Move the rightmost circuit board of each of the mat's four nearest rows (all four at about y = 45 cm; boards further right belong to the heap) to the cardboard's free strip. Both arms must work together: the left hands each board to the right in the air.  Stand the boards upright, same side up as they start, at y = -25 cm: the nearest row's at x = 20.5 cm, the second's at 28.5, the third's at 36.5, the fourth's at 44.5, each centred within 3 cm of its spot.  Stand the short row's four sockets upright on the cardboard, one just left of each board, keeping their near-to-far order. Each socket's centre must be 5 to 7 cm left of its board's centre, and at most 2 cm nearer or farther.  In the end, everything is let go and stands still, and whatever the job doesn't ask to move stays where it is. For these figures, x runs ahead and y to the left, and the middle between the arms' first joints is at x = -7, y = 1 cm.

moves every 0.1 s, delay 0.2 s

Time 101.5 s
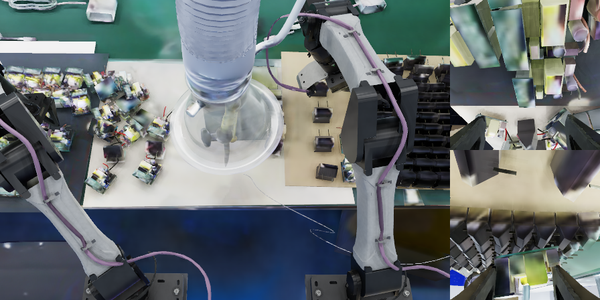C566 R568704386555583508480504598043 L398712351529595488513508599060

R497519515504502501490 L493504515507496498500
R497515513505502502490 L494501515508497499500
R497515514506502502490 L494500515508497499500
R496515514506502502490 L494499515508497499500
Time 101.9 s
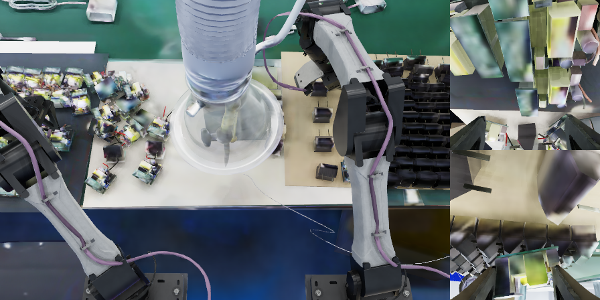C566 R568709389556583505480507598043 L397714350530594487512509599060

R496515515506502502490 L495498515508497499500
R496514514506502502490 L495498514507497499500
R497512513505502502490 L496499511505498500500
R497507510505502502490 L497500506503499500500
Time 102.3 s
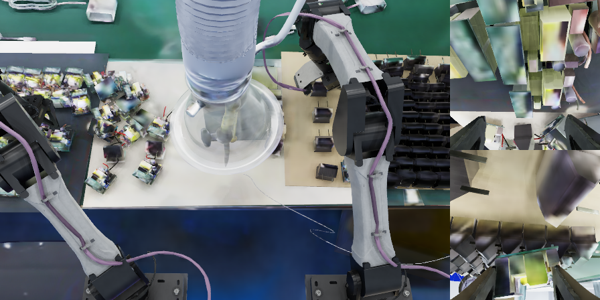C566 R568711390556583505480507598043 L396714353531595492510505599060

R498502507504501502490 L499500502
R498499504503501501490
R499499501
hold
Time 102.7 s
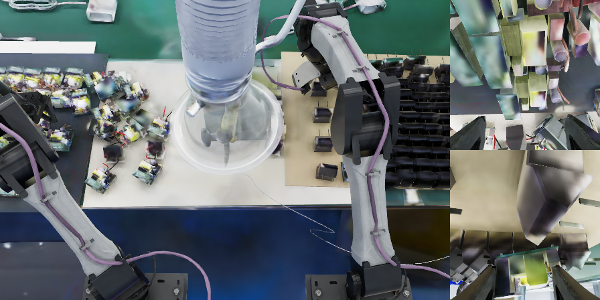C566 R568712392556583508481503598043 L396714354531595495510502600060

R499499499
R499499499
hold
R500499499
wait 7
R500504499 L500502500500498500500
R500509500 L500503500500496500500
R499517500 L500506500500496500500
R500524500 L500509500500497500500
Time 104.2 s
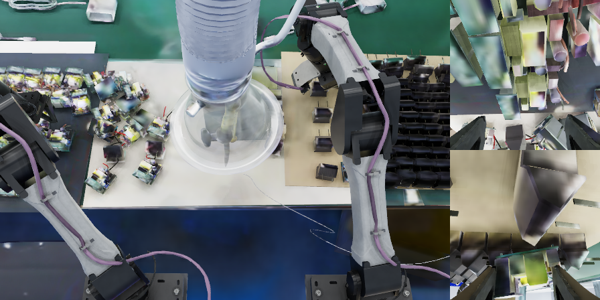C566 R567713392555583508482502598043 L395714354531595495509502600060

R500525499 L501511500
R499522501 L501511500
R499519502 L502512500
R499517502 L502513499
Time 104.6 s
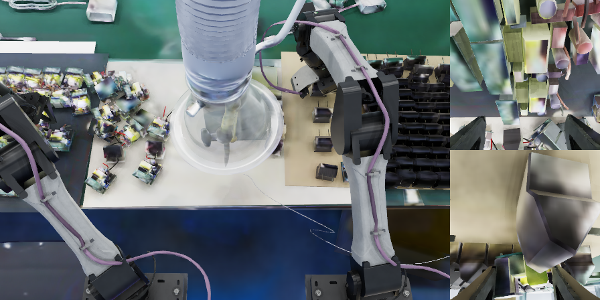C566 R567717392555583507482503598043 L395715355531595496506502600060

R499516500 L502515499
R500514500 L502515499
R500512499 L502514499
R500511499 L502513499
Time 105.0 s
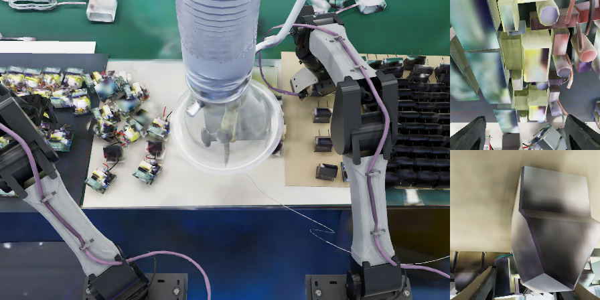C566 R567719392555583509482502598043 L395718355531595496506502600060

R500511498 L502511499
R500511498 L502509499
R500510498 L503507498
R500508499 L503506498
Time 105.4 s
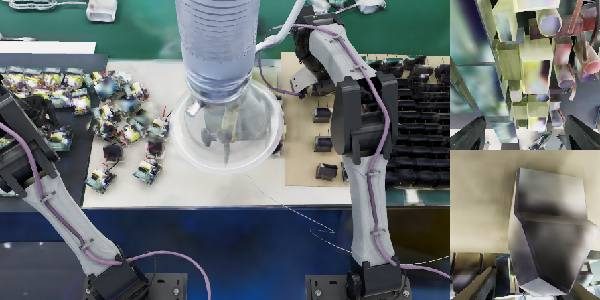C566 R567720392555583509482501598043 L395720355531595497506502600060

R500505499 L503506498
R500503500 L503506498
R500503499 L502505499
R500503499 L501503500
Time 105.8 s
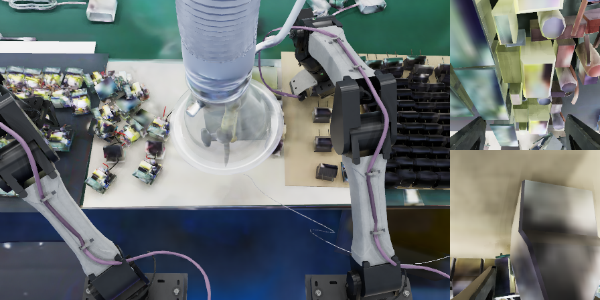C566 R567721392555583508482502598043 L395721354531595496506502600060

R500503500
R500503500
R500503500
R500503500
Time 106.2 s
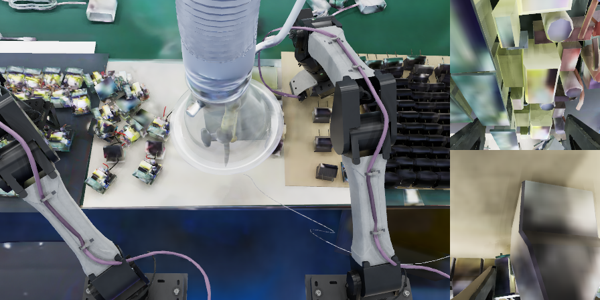C566 R567721392555583508482502598043 L395721354531595496506502600060

R500503500500500501516 L501500500500499499473
R500503499500500501516 L501500500500500499473
R500502499500500501512 L501500499499500500485
R500496501 L500500498499500500491
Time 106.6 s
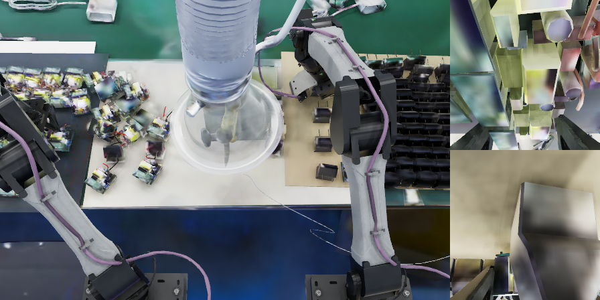C566 R567722392555583508482502598052 L395721355531595497506502600045

R500492502 L500500498499500500491
R500492502 L500500498499500500491
R502484502 L502497495
R503476502 L503494492
R506462501 L504486490
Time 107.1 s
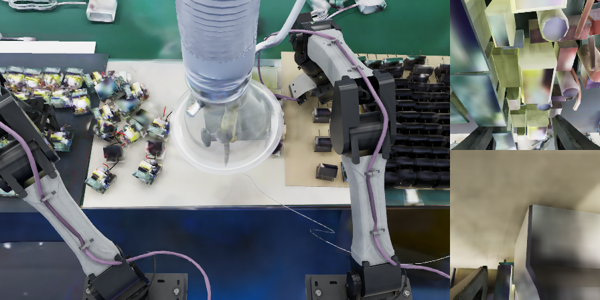C566 R567724391555583507482503598058 L395721355532595497505501600043

R508452500 L506479489
R507449495 L509467485
R506449490 L512457482499501501490
R504459475499498501500 L517450479501502503490
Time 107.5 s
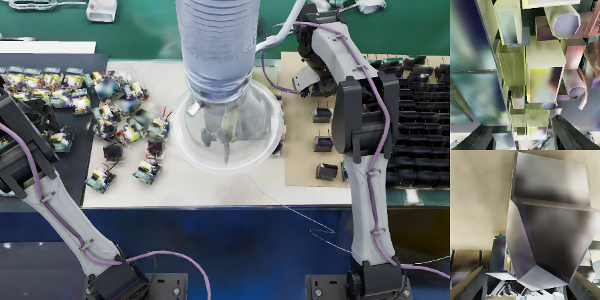C566 R569717393555583508483502599058 L396721353533594497505502600043

R501465466499498502500 L521449476503504505490
R499474454500499503500 L529453471503505506490
R497480453503499504500 L533459468503506506490
R495486447504499505510 L536467468504508507490
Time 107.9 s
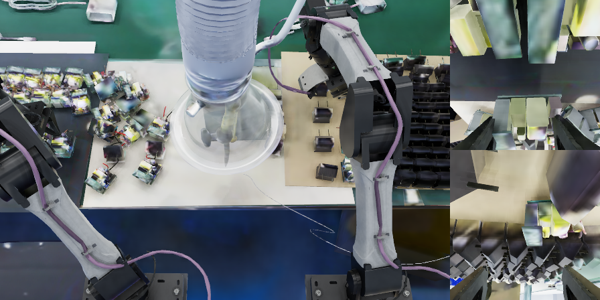C566 R571709385554584505483506598058 L401712346533594494505505600042

R493487444505499506510 L537474470505510509490
R492487439506500507506 L538482470507511510490
R490488434507500508500 L539487469507512511490
R488490429506499509500 L539491469508512512490
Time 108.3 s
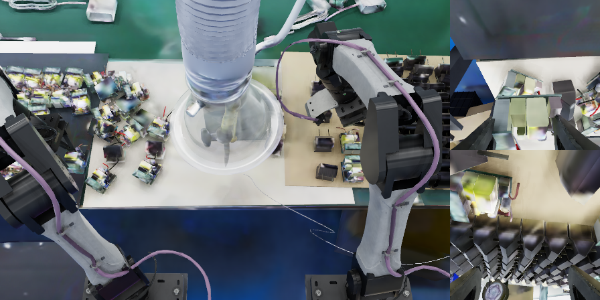C566 R573707364551586501483509598068 L415704333530595490511507599042

R487492427505498509500 L538492470509512512490
R484496427504494509500 L538493470509512512490
R481499426503491509500 L538494470509511512490
R477503429501486510500 L539496471509512511490
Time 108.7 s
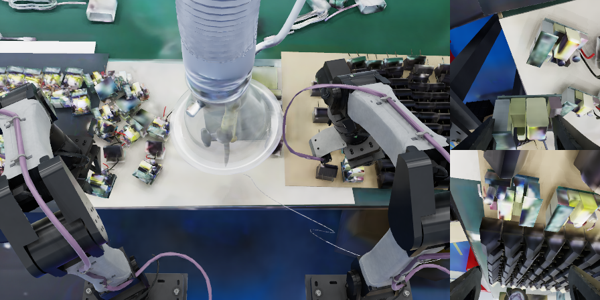C566 R571705339545589504481506598068 L430703320522597489523506597042

R475505433500482510500 L540497471508512510490
R471506440498478507500 L541499472508514509490
R469507445497476505500 L543500471507515508490
R464507450497475500500 L543502471506516506490
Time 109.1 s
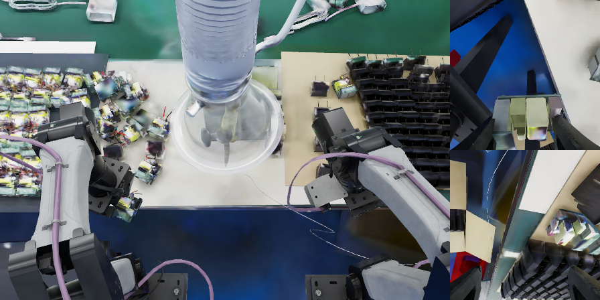C566 R564705315534593514462500592068 L447703307510599492541503591042

R461507452499475497500 L542502473506516505490
R456505453502475494500 L541504477505517504490
R455504456505476492500 L542504479506517504490
R451502459510476491500 L543506483506519502490
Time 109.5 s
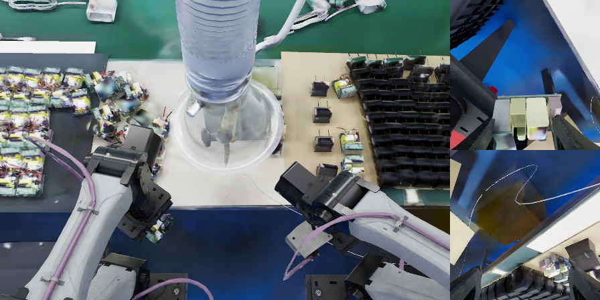C566 R547707300526593525429501571068 L463704297503600493564504577042

R443498464515475492500 L545507486507520500490
R433494468519473496500 L548509491507523499490
R429493471521471499500 L551509493506526497490
R431493475521470501500 L554509496506529495490
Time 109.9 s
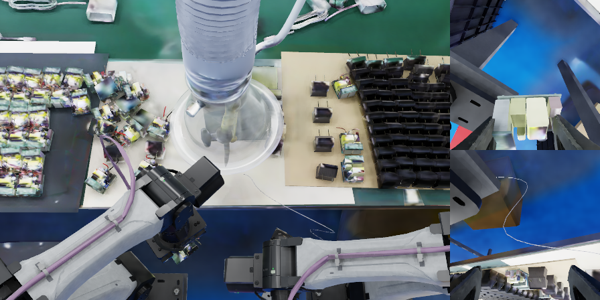C566 R532709286527588539411507544068 L475707290497600493581507558042

R433493477520469502500 L558507498506531492490
R447492485517475502500 L559503501506532490490
R460491490514479502500 L557501501505532490490
R478491498510487501500 L547499503505526490490
